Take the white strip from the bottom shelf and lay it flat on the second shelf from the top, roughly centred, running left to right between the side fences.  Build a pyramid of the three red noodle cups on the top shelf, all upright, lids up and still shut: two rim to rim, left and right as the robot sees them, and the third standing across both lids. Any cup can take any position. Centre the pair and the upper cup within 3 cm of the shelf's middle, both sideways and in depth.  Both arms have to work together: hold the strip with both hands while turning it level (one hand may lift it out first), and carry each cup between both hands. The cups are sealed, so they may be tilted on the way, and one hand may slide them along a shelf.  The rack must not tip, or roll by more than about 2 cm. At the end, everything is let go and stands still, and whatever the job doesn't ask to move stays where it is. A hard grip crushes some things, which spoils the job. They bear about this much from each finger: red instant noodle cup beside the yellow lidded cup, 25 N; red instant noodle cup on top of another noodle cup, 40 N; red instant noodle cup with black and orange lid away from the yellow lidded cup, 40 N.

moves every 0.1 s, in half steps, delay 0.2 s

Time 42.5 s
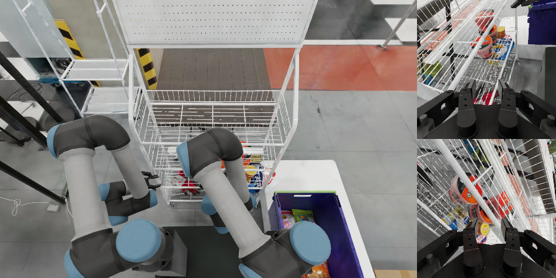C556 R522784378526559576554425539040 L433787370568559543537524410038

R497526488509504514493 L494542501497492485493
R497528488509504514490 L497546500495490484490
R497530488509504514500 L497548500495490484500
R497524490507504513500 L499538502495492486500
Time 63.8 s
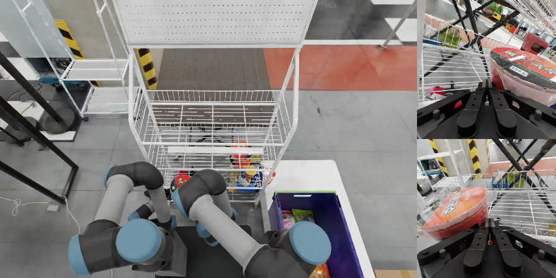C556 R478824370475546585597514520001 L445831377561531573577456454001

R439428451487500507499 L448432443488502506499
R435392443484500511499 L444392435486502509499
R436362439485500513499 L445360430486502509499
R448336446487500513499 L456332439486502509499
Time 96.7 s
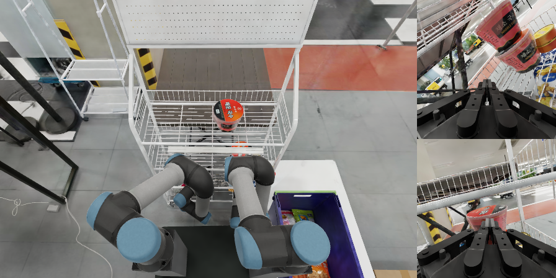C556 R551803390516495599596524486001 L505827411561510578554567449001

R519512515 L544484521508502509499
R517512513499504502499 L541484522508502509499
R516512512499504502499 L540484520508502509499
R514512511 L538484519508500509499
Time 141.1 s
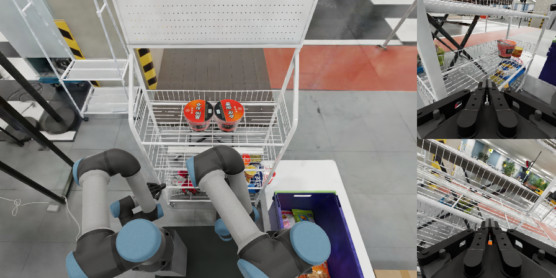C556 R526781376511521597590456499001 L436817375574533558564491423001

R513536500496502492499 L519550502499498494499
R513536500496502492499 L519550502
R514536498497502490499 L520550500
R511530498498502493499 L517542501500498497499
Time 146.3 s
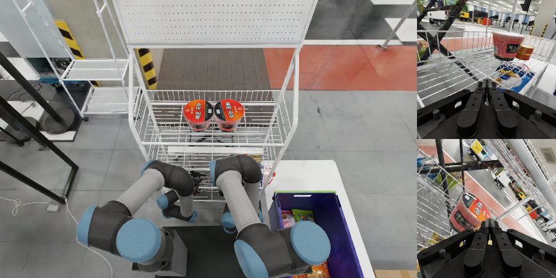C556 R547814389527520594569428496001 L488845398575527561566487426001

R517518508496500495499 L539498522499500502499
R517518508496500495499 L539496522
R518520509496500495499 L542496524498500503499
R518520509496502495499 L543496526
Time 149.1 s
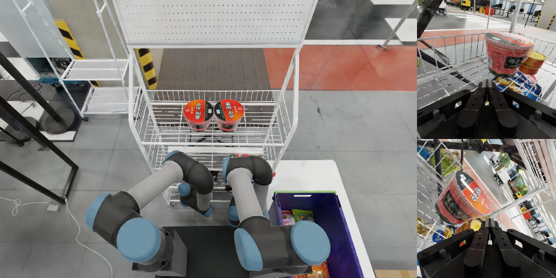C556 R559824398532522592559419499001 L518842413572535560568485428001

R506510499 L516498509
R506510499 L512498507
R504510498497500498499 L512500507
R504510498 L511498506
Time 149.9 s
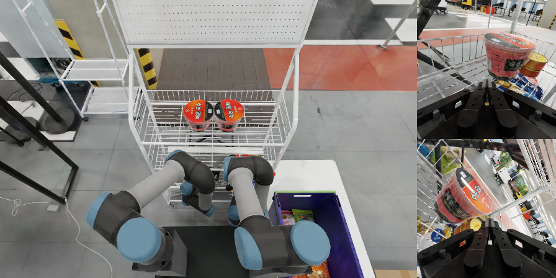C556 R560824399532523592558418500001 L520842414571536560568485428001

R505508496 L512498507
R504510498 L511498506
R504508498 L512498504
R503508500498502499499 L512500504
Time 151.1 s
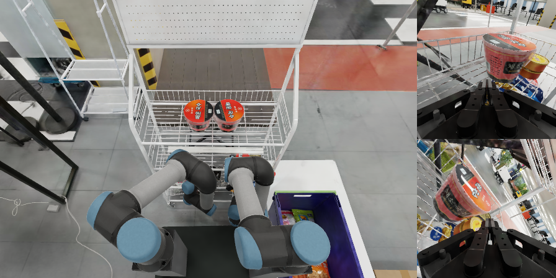C556 R561826399533523591557418500001 L522841416571537560568485429001

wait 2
R508506506500498497499 L505506504499494504499
R516510515498498496499 L508512509501490508499
R524514521498496493499 L513518513502484511499
R523514520498498496499 L512516511500486510499
R525516524498498493499 L515516514500484513499
R525518527498498493499 L516516515500484513499
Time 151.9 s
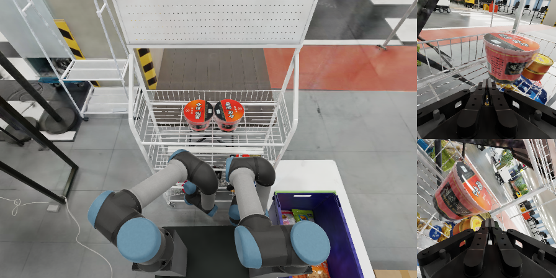C556 R562827400533523592556417501001 L523842417568538563571488431001

R527520531496498492499 L521516519500482513499
R523516525498500493499 L516514515500486510499
R521516526498500493499 L518510519500490507499
R518514526498502493499 L521504526496496505499
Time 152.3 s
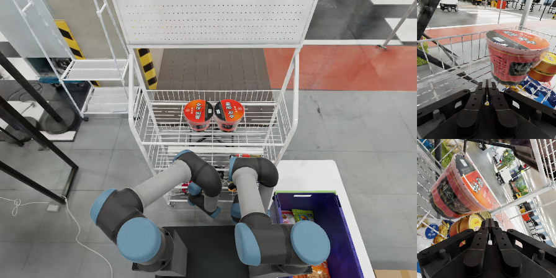C556 R565829403532524592554416503001 L525844419561541567576491436001

R517516528498502493499 L523502533
R513512523498502493499 L519500527
R513512520496502495499 L518494529497506498499
R511510518 L516490532496510495499
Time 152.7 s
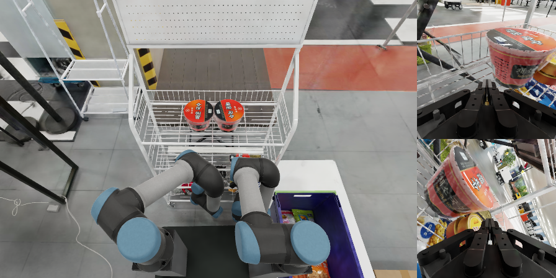C556 R567831406533524591551414504001 L528845422558544568578493438001

R509510517498502496499 L516486535496514492499
R509506514 L513488530496512492499
R507506513 L511484531497516490499
R506506512500500497499 L509480532496518489499
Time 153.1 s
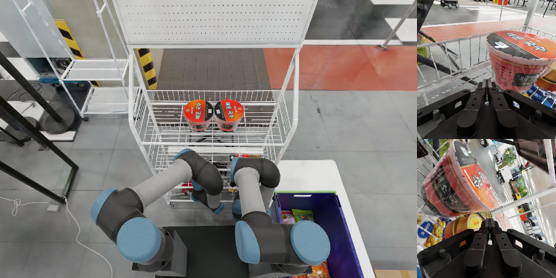C556 R568832408534524591549413504001 L530844425561544566576491436001

R506506512 L510478533496520489499
R506504512500500497499 L507476533494520488499
R504504511 L507480528496516489499
R504502508 L506482525497516490499
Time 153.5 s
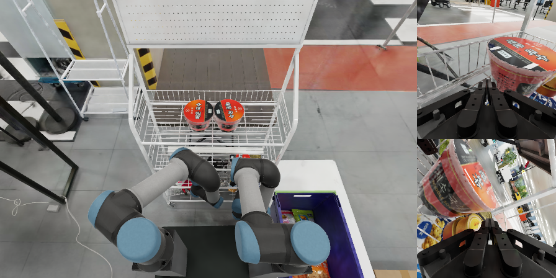C556 R568833410535524591548413505001 L532841429569542560570486430001

R504502508 L505482524497516490499
R502502507500502497499 L503484522497516490499
R502502507 L503486520497514490499
R502502507 L501488518496514492499
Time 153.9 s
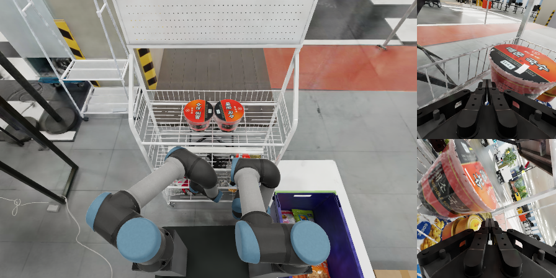C556 R569833410535524591548412505001 L533839432574540555565482426001

R502502507 L499490514496512492499
R502502507 L499494512496512495499
R501502506 L498496509496510495499
R502502504 L498498506496510495499
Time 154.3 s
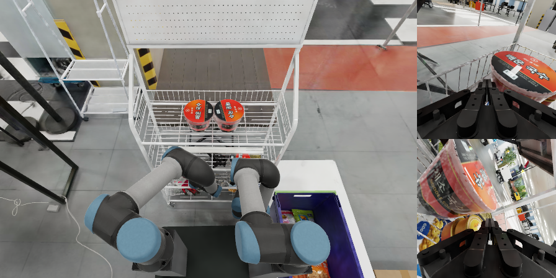C556 R569833411536524590547412505001 L534836435578537550560479422001

R501502506 L499504502497506498499
R500502507 L501508498
R501502508 L502510497
R500502510 L504512495
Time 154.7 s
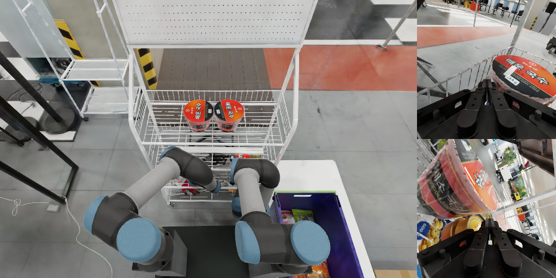C556 R569834412536524590547412505001 L535835437581536546556477420001

R501502508 L504512495
R500502507 L503514492
R500502507 L503514492
R500502507 L503514492
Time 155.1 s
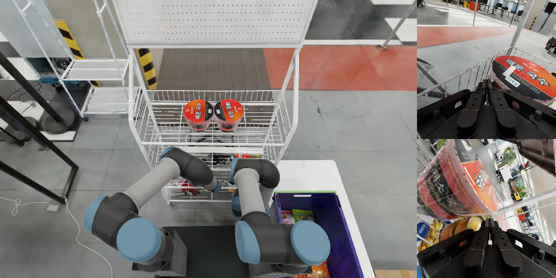C556 R569834413536524590547412505001 L536835437581536546556477420001

R501502506 L502512491
R498502506 L502512491
R496502505 L503512490
R496500505 L503510490
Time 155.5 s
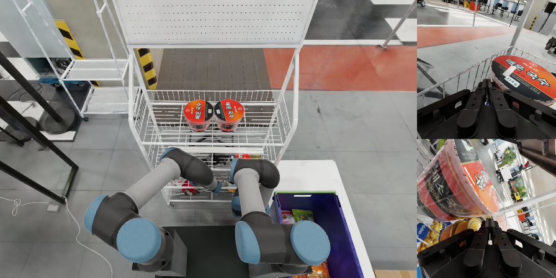C556 R569834413536524590547412505001 L536835437581536546556477420001

R494500505 L504510488
R494500505 L503510487
R494500505 L503510487
R494498505 L503510487
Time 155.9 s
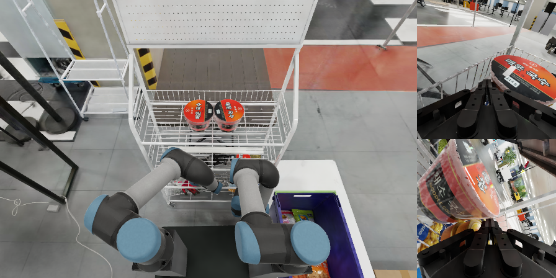C556 R568834414536524590547412505001 L537836437581536546556477420001

R494498505 L501510488
R495498504 L501510488
R495498504 L501510488
R496498505 L500510487
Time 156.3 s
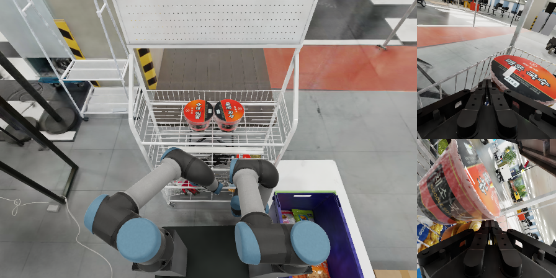C556 R568834414536524590547412504001 L537836437581536547556477420001

R495498506 L500510487
R495498506 L500510487
R495498506 L500510487
R496498505 L500510487
R492494501500492500499 L493506480498496499499
R488488499501488498499 L487500470500492497499
R485484496501482498499 L481496463500486497499
R484478495502480497499 L476490459501484496499
R485478496502482497499 L480490464502484497499
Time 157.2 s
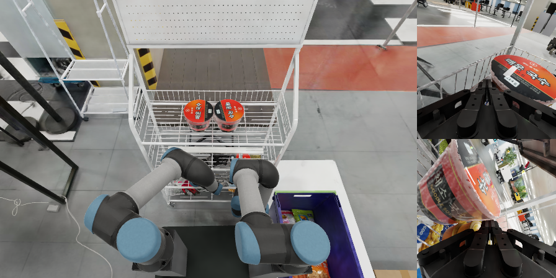C556 R568834414535524591546412505001 L537836436580535548557477421001

R481478495502484497499 L477492465501486496499
R476480495504486495499 L475494463501488496499
R473480492504486495499 L472494464501488496499
R470480490505486494499 L471496463500488493499
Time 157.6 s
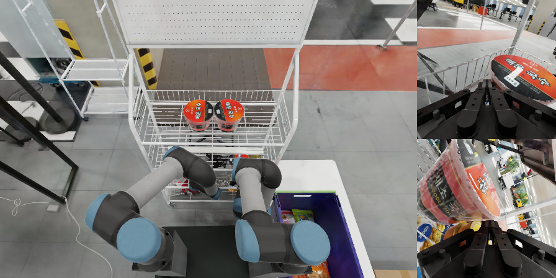C556 R566833412529523593545411509001 L533835432577534554562477425001

R468480489503486492499 L469496461500490493499
R467482487503486492499 L468496460500490493499
R465482486502486494499 L466498459500490493499
R467484487502486494499 L468502460500490493499
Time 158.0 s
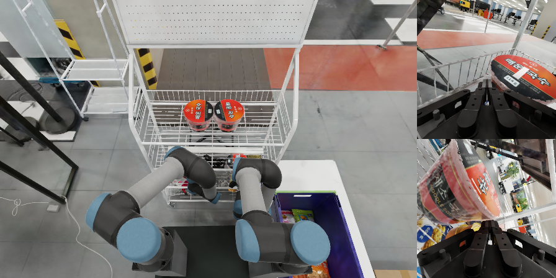C556 R563831410525522594542410510001 L530834428575532558566475429001

R464484488502486494499 L465504460500490493499
R460482490500488493499 L464504462499492492499
R457480490500488490499 L461506462499492492499
R454478490500488490499 L458506463497492490499
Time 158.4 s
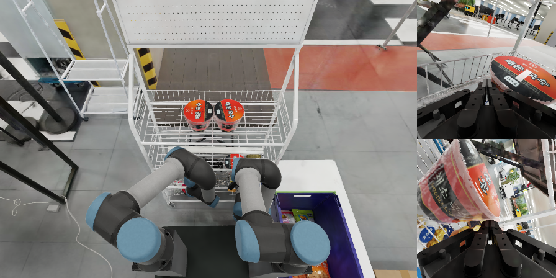C556 R559830408520521596538408512001 L525833425573529562568474432001

R453478492500488490499 L457506464497492490499
R453476492500488490499 L457506464496492489499
R452476494500488490499 L457504464496492489499
R455478493500490490499 L460504467496494492499
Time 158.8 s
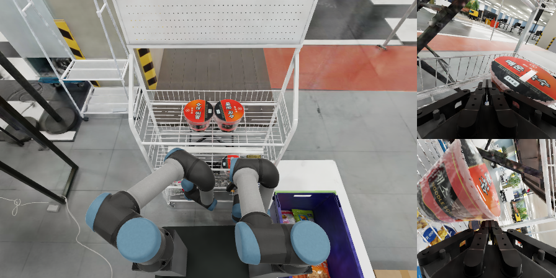C556 R555828406517521596534407514001 L520833422572526565570471435001

R454478495500490490499 L460506467496494492499
R451478495500490490499 L459506468496494489499
R450476497500492490499 L456506469496494489499
R447476497498492489499 L456506469496494489499
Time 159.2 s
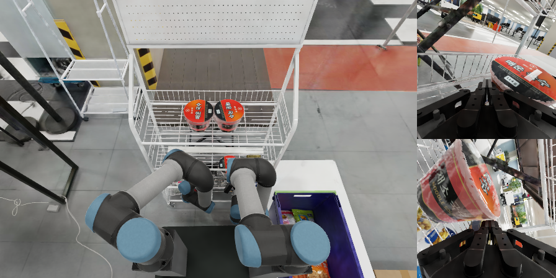C556 R550827404515521597529406516001 L516832419570524567571467438001

R445476496498492489499 L454506468496496489499
R445476496498492489499 L454506468496496489499
R445476496497490490499 L454506468494496488499
R450478497497492490499 L459506471496496489499
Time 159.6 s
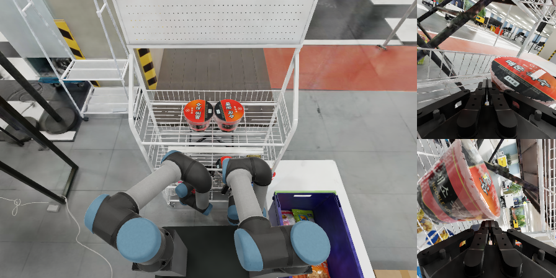C556 R545825403513522597525405518001 L510832416569521569571463440001

R450480497497492490499 L459506471496496489499
R448480496497492490499 L459508471496496489499
R446482494497492490499 L457508470496498489499
R445482493497492490499 L457508470494498488499
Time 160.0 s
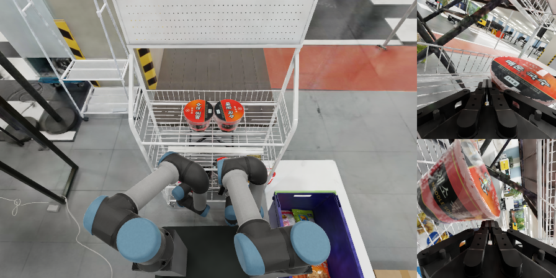C556 R540823402512523597520404520001 L506832414569520570571459442001

R445482493497492490499 L457506470494498488499
R445482493497494490499 L457506470494498488499
R445482493496494489499 L457506470496496489499
R449482494497494490499 L461506472494498491499
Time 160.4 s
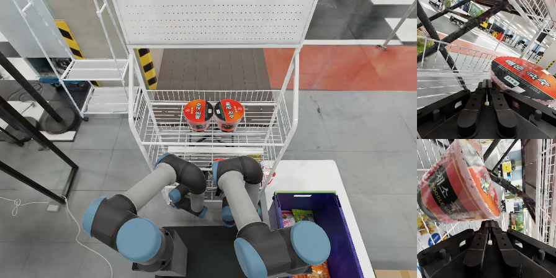C556 R535822400511524597516404522001 L501833412568518571570455444001

R448484493497494490499 L460506470494498491499
R449484491496494492499 L460506470494498491499
R447486490496494492499 L460508467494498491499
R446486489496494492499 L458508466494498491499
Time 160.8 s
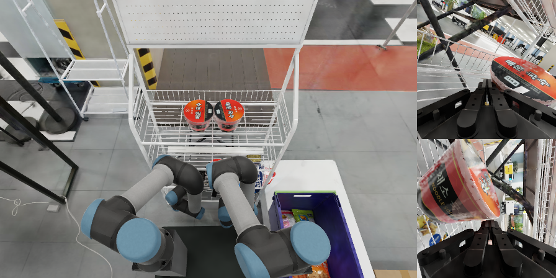C556 R529821399510525596511404524001 L495833409568516572569450447001

R446486489496494492499 L458508466496498492499
R446486489496494492499 L457508464495498494499
R444486488496494492499 L457508464495498494499
R448486488496494495499 L461506465495498494499
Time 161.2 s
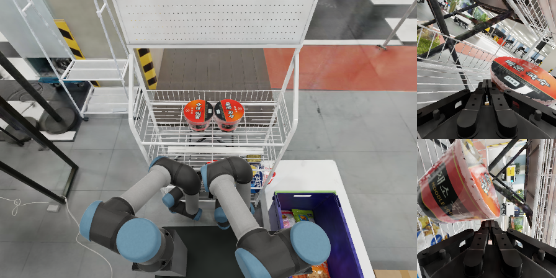C556 R524820397509527596507404526001 L490834406567515573568447449001

R450488487496494495499 L461506465493498492499
R450488487496494495499 L461506465493498492499
R448488486495496496499 L461506462493498492499
R448490486495496496499 L461506462494498495499
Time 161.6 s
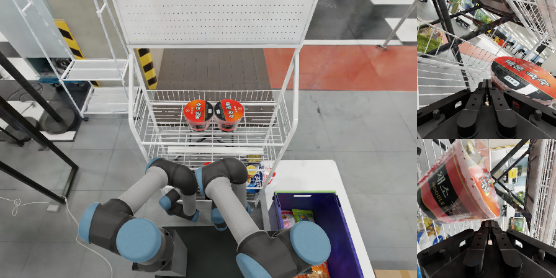C556 R518819395508528596503404528001 L485834404566515573567444451001

R447490484495496496499 L459506461494498495499
R448490483495496496499 L459506461494500495499
R448490483495496496499 L459506461494500495499
R451490485495496496499 L462506464494500495499
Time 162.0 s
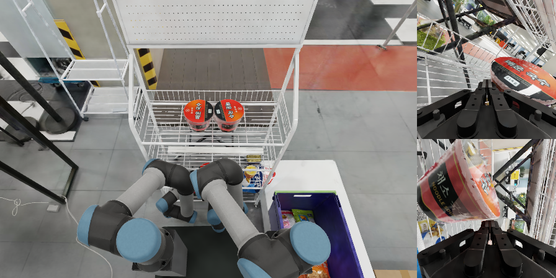C556 R513818392508530595501405530001 L480834400566515574566441453001

R451488485495496496499 L464506462494500495499
R451488485494496498499 L464506462492498497499
R451488485494496498499 L462504461492498497499
R449490484494496498499 L460504460492498497499
